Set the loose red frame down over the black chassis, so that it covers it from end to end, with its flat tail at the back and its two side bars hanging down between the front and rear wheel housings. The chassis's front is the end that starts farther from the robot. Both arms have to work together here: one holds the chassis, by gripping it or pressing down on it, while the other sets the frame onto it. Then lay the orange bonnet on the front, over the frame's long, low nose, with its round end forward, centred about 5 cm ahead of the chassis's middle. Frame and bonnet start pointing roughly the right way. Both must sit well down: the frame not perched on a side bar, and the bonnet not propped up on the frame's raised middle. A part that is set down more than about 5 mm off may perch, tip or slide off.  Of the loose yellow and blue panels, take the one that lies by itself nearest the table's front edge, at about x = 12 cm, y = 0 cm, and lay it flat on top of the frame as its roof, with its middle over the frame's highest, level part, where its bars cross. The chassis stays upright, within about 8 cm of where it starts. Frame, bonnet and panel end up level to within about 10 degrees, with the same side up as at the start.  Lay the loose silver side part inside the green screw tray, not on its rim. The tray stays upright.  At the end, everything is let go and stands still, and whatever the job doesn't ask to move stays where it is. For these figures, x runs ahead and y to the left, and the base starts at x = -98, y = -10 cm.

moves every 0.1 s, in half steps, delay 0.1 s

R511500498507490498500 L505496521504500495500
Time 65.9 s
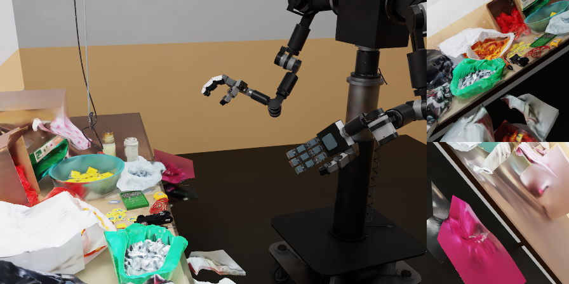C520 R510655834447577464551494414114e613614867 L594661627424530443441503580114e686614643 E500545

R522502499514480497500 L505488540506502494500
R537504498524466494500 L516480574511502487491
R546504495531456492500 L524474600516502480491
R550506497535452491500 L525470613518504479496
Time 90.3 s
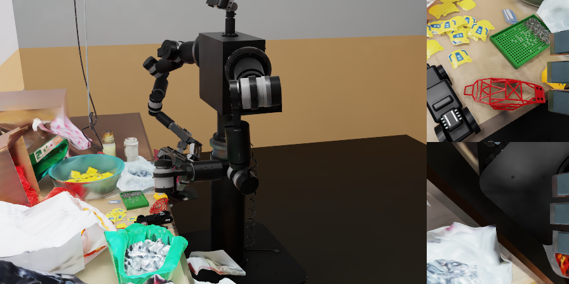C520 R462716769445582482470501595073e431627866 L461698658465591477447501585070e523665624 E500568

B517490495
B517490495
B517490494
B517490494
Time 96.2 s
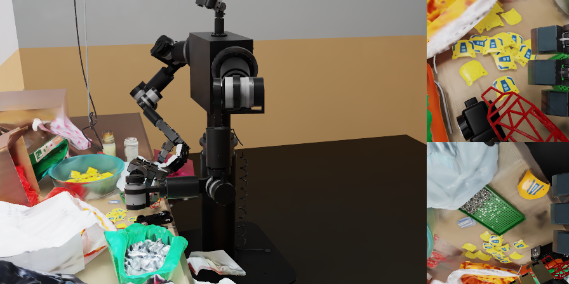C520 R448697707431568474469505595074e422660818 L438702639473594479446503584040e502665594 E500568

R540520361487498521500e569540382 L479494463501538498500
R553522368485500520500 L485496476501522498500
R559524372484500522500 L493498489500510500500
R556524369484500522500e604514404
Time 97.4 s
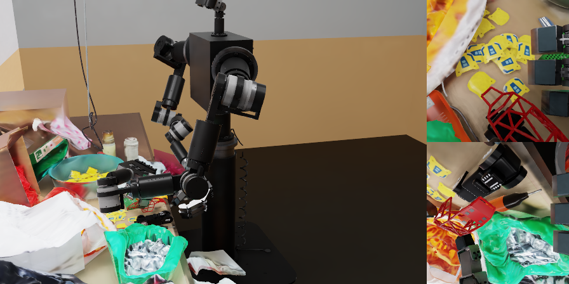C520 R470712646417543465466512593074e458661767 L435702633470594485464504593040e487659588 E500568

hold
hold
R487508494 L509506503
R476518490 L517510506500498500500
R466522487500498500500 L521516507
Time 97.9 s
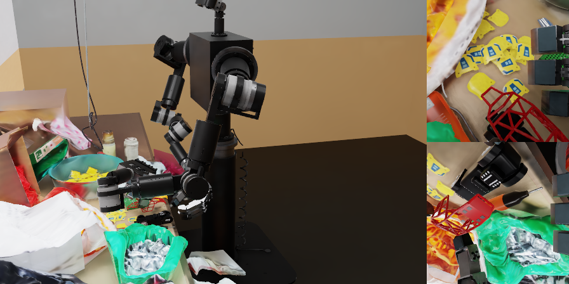C520 R468713644417543464466512593074e456660765 L436702634469594485464503593040e488660588 E500568

R461524485 L523520506498498499500
R466516487e495492484 L516524503
R476508490e504494489 L509528503
R489502494 L506526502
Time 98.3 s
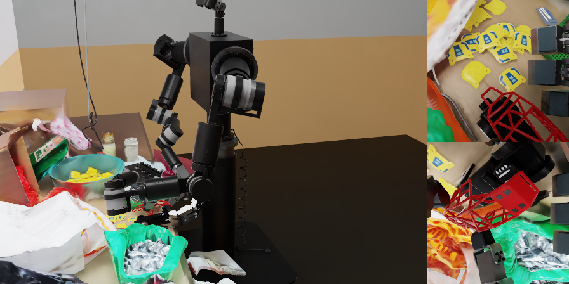C520 R460716641417542464466513593074e453659762 L439707635469594484463504593040e492661588 E500568

R498502499 L502524501
L500514500
L500504500
R500500500500500500473
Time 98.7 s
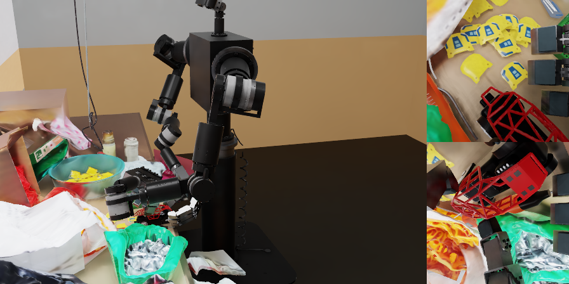C520 R460717641417543464466512593074e453659762 L440710634470594483463504593040e492662588 E500568

R500500500500500500473
hold
hold
hold
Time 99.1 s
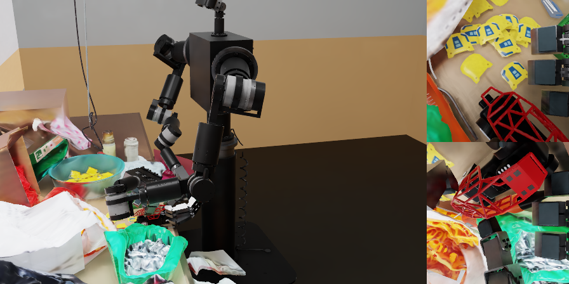C520 R460717641417542464466512593046e453659762 L440710635470594483463504593040e493662588 E500568

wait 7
L503500499
L502498501500498500500
L500498500
L501500498
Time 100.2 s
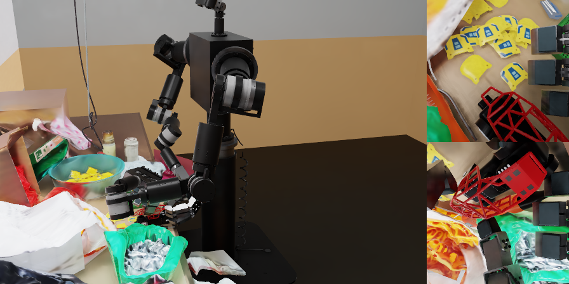C520 R460717641417542464466512593046e453659762 L440710635469594483463504593040e493662588 E500568

L501510498
L500520500
L500520500
L500518500
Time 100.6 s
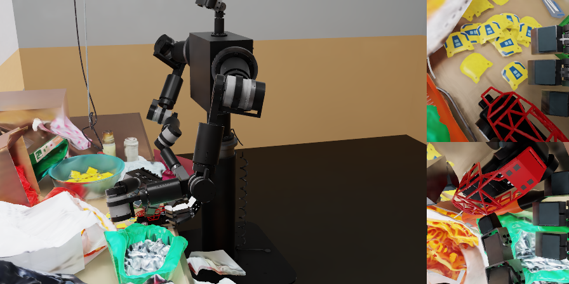C520 R460717641417543464466512593046e453659762 L440712635470594484462504592040e493662588 E500568

L500510500
hold
hold
hold
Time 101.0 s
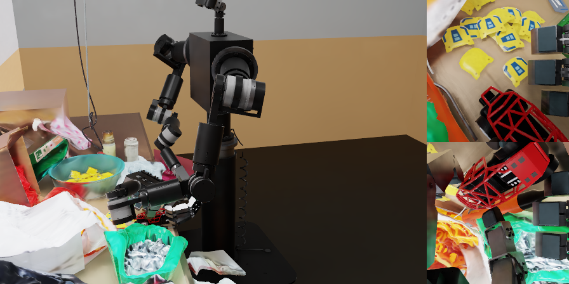C520 R460717641417543464466512593046e453659762 L440714635470594483462504592040e493662588 E500568

L500502500
L501504498
L500506500
L500506500
L500506500
L500504500
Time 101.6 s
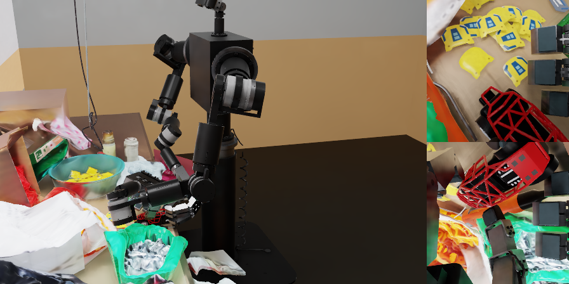C520 R460717641417543464466512593046e453659762 L440715635470594483462504592040e493662588 E500568

L500504500
L500506500
L500500500
L500500500
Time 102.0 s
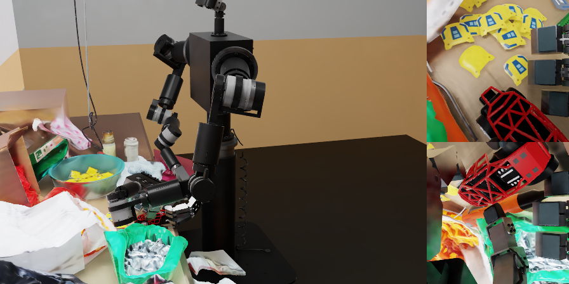C520 R460717641417543464466512593046e453659762 L440715635470594483462504592040e493662588 E500568

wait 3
L500500500500500500509
L500500500500500500509
L500500500500500500509
L500500500500500500509
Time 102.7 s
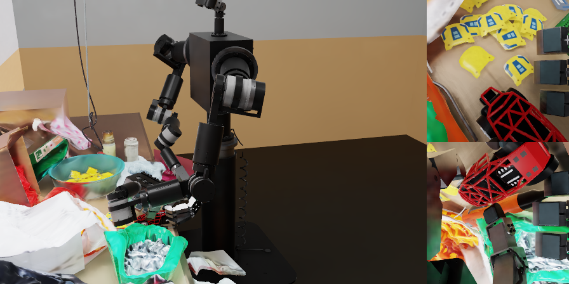C520 R460717641417543464466512593046e453659762 L440715635470594483462504592054e493662588 E500568

R500500500500500500508 L500500500500500500510
R500500500500500500508 L500498500500500500510
R500500500500500500510 L498482499
R500500500500500500510 L494466498
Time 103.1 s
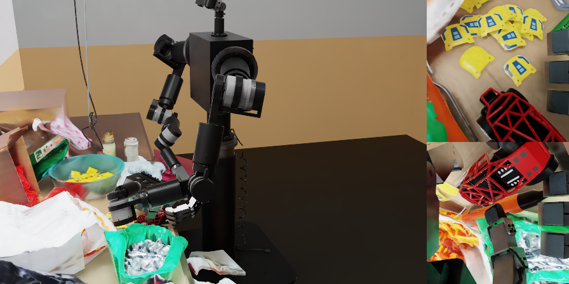C520 R460717641417543464466512593060e453659762 L440714635470594483462505592063e493662588 E500568

R502502501500500500510 L491448497
R502502501500500500509 L489436496
R506498502500500500507 L491446497
R509494503500500500505 L492460497
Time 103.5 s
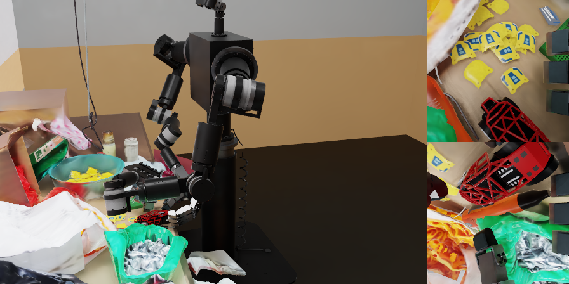C520 R460716641417542464466512593073e454659762 L438703634470594483462504592063e491661588 E500568

R530486510 L496480499
R549478518 L498494499
R545480517 L500500500
R532484513
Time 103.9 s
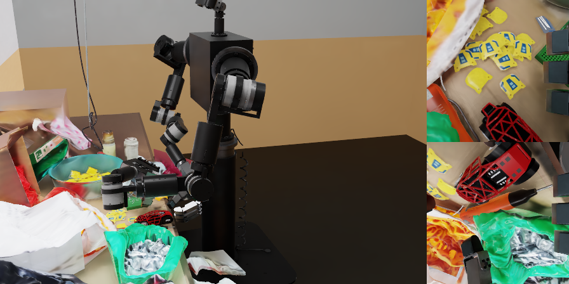C520 R468713644417543464466513593074e457660764 L437700634469594483462504592063e490661588 E500568

R517492506
R504500501
hold
Re510500501
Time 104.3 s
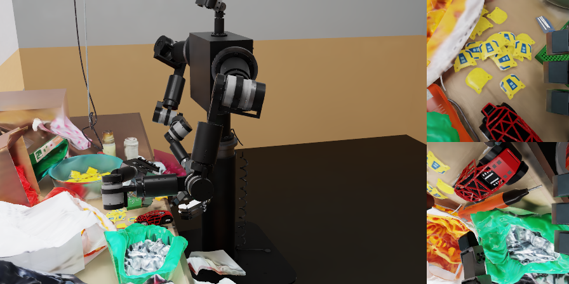C520 R469712645417542464466512593074e459661767 L437700634469594483462504592063e490661588 E500568

R496492520 L497500509
R491486539e493520540 L494498517
R475476580 L493496521
R462466614501500498500 L492496523
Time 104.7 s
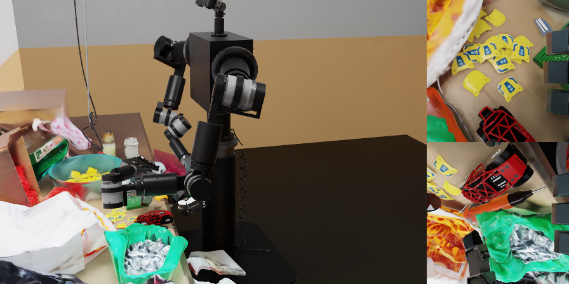C520 R468707653417543463466513593074e458664774 L436699636470594484462504592063e489661590 E500568

R450472631508500490500 L492496523
R445474633514500484500 L490496522
R441476632515500480500 L492496523
R441476632516500478500 L494496525
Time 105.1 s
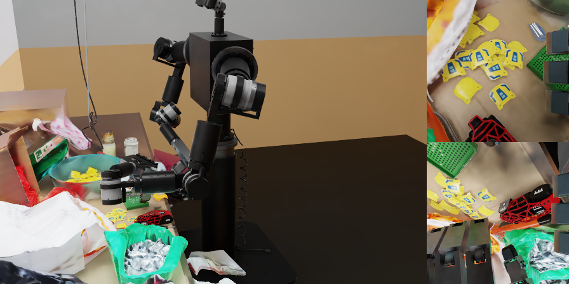C520 R457701680423555467467510594074e450668794 L435699641470594484462504592063e488660593 E500568

R447478634516500478500 L496496526501500504500
R452478636513500479500 L497496527
R468484639512502483500 L499494540499498508500
R482488644511502485500 L503494554500498513500
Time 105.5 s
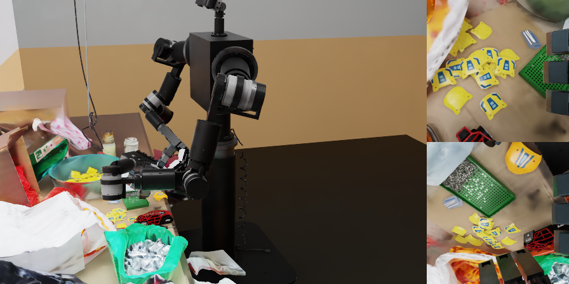C520 R448696708432569474469505595074e441666814 L434697647466592483461502592063e490661597 E500568

R491490647511500487500 L508496564502496520500
R491490647511502487500e501456629 L513496570501496523500
R497508640508502488500e515442632 L520498572501494523500
R501524635508500490500 L521500570501492523500
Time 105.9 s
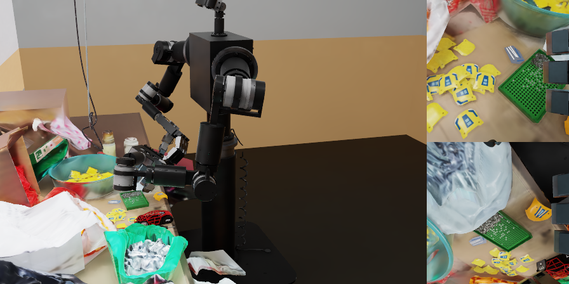C520 R447695738439577479470502595074e441657840 L436696661452586482458496591063e500665604 E500568

R509554630508500490500 L528510573499488521505
R514576623504500493500 L533516577497484520505
R516578609504502493500 L544524578496480520500
R515568594504502493500 L546530577496476518505
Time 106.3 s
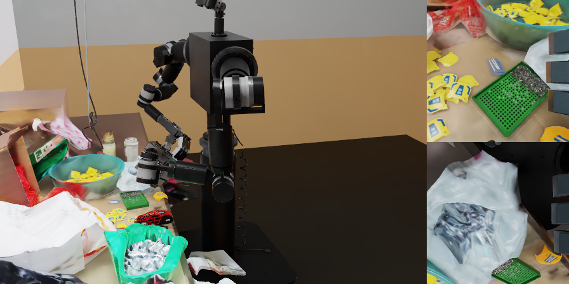C520 R450708763444580481469501595074e445643861 L442699677441577475449490586067e520666613 E500568

R511544563 L551534574495474515507
R506528540 L549534573495474515500e630464566
R501514515 L539526555496480511500e596466549
R501504504 L528518537498486506500
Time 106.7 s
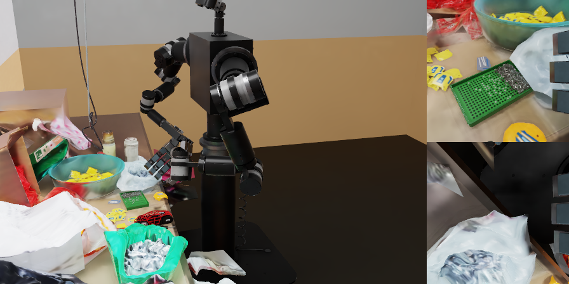C520 R452715772445582482470500595074e447637867 L452705692438569463437486577073e541662624 E500568

L513508517499494504500
L504502506
hold
hold
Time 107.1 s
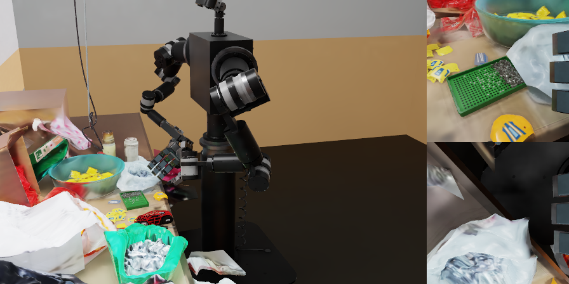C520 R452715772445582482470500595074e447637867 L452706694438568460435485575073e546660626 E500568

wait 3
L489520494500504500500
L476540490500508500500
L470554488500508500500
L468560487502508501500
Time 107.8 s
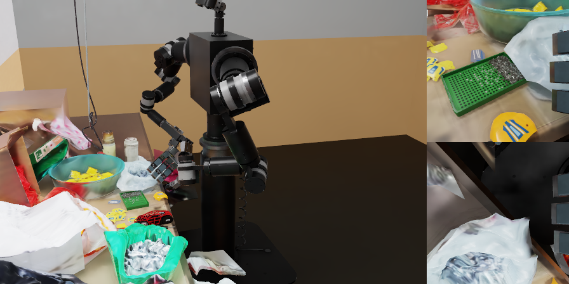C520 R451714772445582482470500595074e447637867 L449713693436567463439485578073e542662624 E500568

L482550492
L491538497
L496520499
L500506500
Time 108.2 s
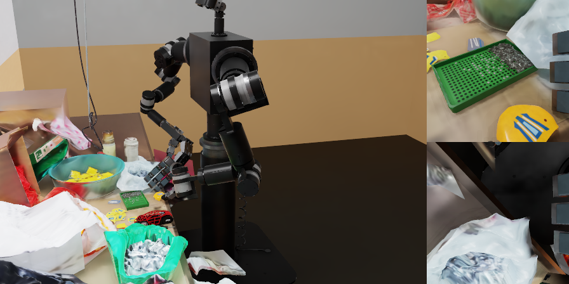C520 R451714772445582482470500595074e447637867 L447721691435567465441484579072e537664622 E500568

L500500500500500500466
L500500500500500500466
hold
hold
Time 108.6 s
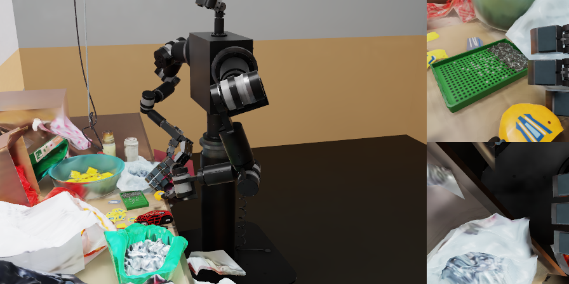C520 R451714772445582482470500595074e447637867 L447721692435568465441484579037e537664622 E500568

hold
hold
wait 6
L498478499
L496456499
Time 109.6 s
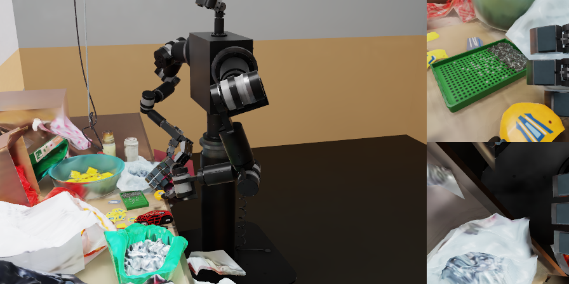C520 R451714772445582482470500595074e447637867 L447720691436568464440485578038e537664622 E500568

L494436492498500499500
L494426487499502497500
L489442452497508491500
L488464416496512482500
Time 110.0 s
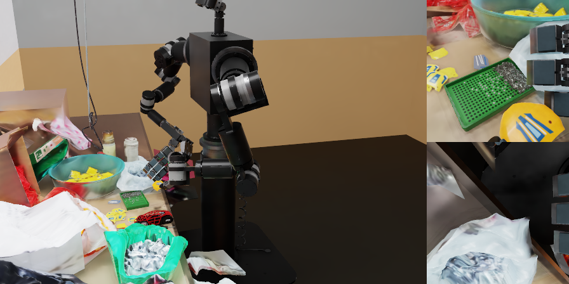C520 R451714772445582482470500595074e447637867 L446706687438571466442487580038e532665619 E500568

L484480389493514477500
L485486381492516474500
L484490379492514474500e405504443
L483492380494514475500e409496444
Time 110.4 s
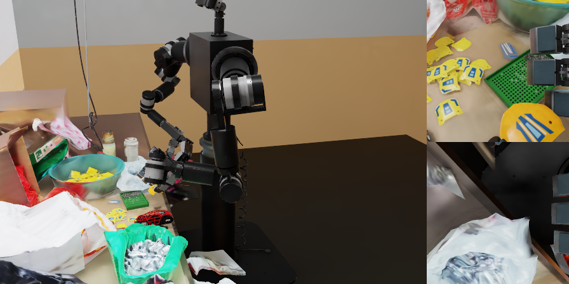C520 R451714772445582482470500595074e447637867 L443703663449580467449503586038e516668608 E500568

L488500391497510482500
L492508398497506491500
L499512428497504495500
L501512454
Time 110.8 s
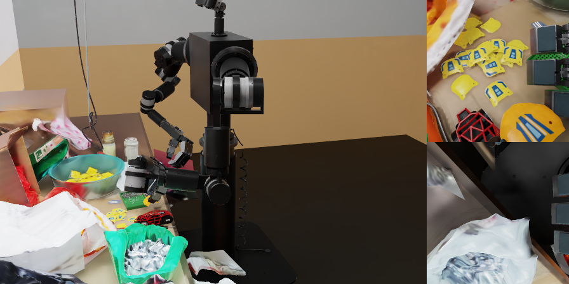C520 R452714772445582482470500595074e448637867 L442704643456584468454510588038e506667598 E500568

L500506481
L502502494
hold
hold
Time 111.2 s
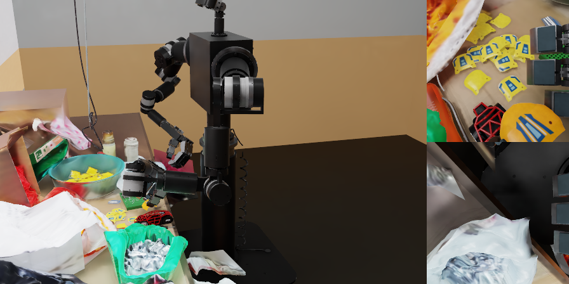C520 R452714772445582482470500595074e448637867 L441705640456583468454510588038e505666594 E500568

L489506488
L478512476503500499500
L472516463504502499500
L466518457
L473526466502502501500
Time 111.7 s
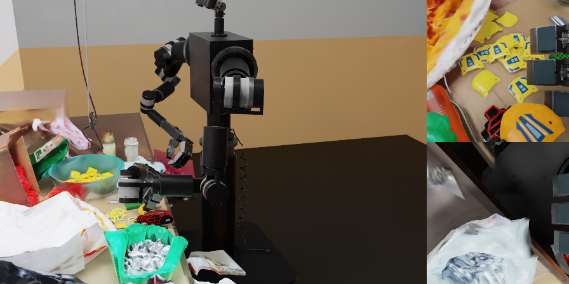C520 R452714772445582482470500595074e447637867 L436708634455584470456508589038e502665592 E500568

L482532477
L493530489
L497526497
L498516499
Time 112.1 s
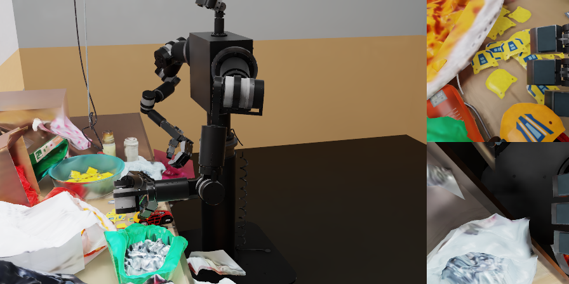C520 R452714772445582482470500595074e447637867 L434714631455584471456507590038e499664589 E500568

L500504500
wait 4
L500504500
L500506500
L500504500
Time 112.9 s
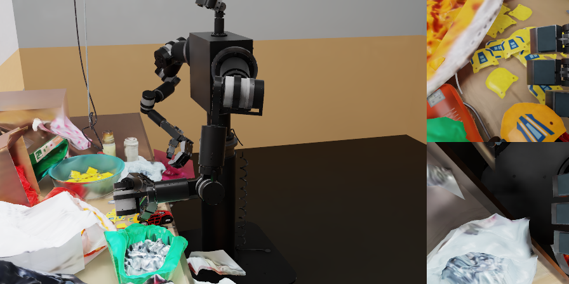C520 R452714772445582482470500595074e447637867 L433715631454584471456507590038e499664589 E500568

L500500500
hold
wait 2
L500500500500500500511
L500500500500500500511
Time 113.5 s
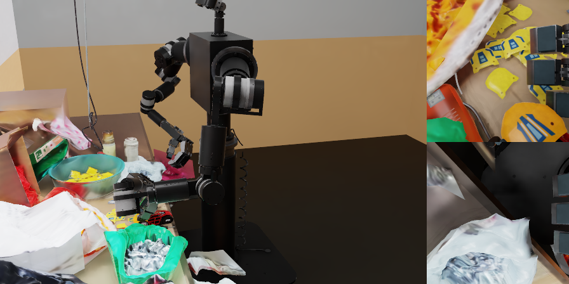C520 R452714772445582482470500595074e447637867 L433715631455584471456507590046e499664589 E500568

L500500500500500500512
L500500500500500500511
L500500500500500500513
L500500500500500500511
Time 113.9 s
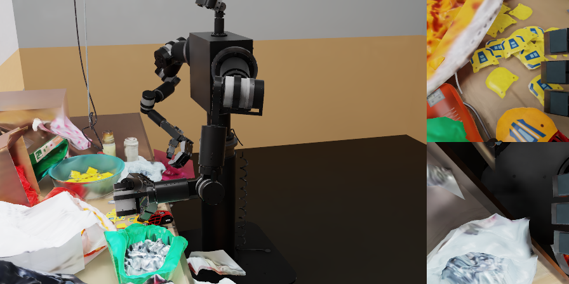C520 R452714772445582482470500595074e447637867 L433715631455584471456507590066e499664589 E500568

L502486501500500500506
L502470501
L500452500497498501500
L500440500496496501500
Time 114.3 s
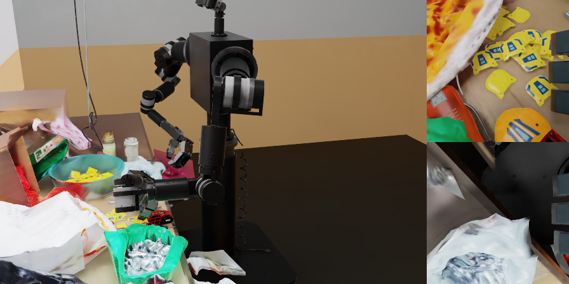C520 R452714772445582482470500595074e447637867 L434709631455584470455509589070e499665590 E500568

L492444499486486504516
L482454496477478507516
L473462493470472509523
L473470493466468508518
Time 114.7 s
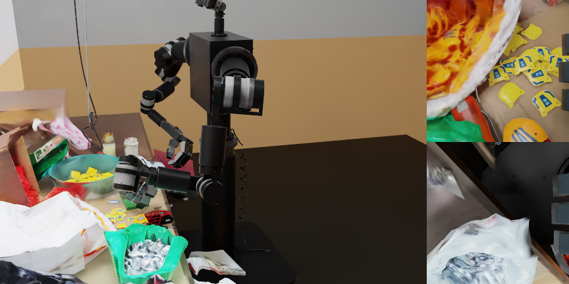C520 R452714772445582482470500595074e447637867 L431699630459577451442520579099e499665593 E500568

L473486499470472507515
L476500503477476507508
L485516506486486504500
L492526512
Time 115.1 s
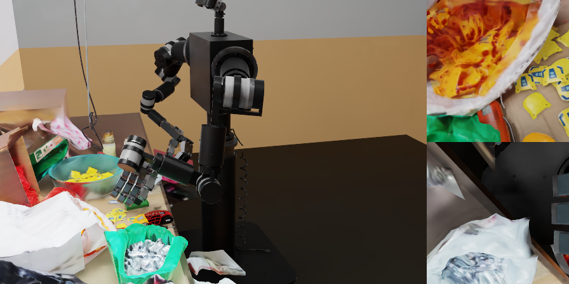C520 R452714772445582482470500595074e447637867 L426698630466565432429529564112e499665598 E500568

L497518508
L501506503
hold
hold
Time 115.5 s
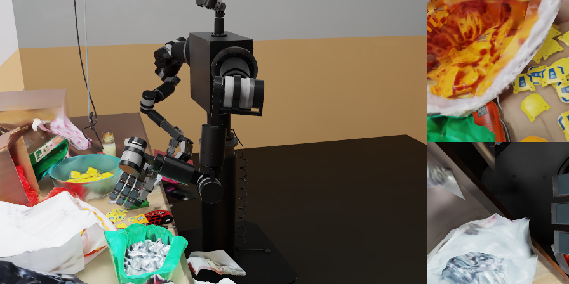C520 R452714772445582482470500595074e447637867 L426700631466565432429530564113e501666598 E500568

L500518487
L499538477
L504542482
L503538492
L501530498
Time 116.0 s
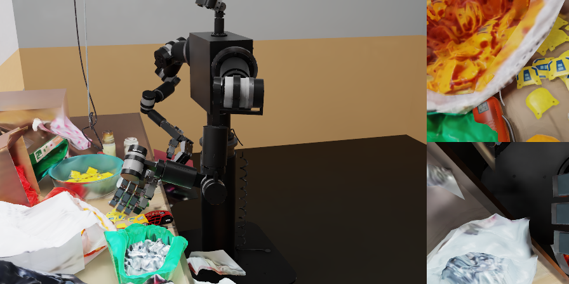C520 R452714772445582482470500595074e448637867 L426708628466565432429530564113e503666597 E500568

L500522500
L500512500
L500504500
hold
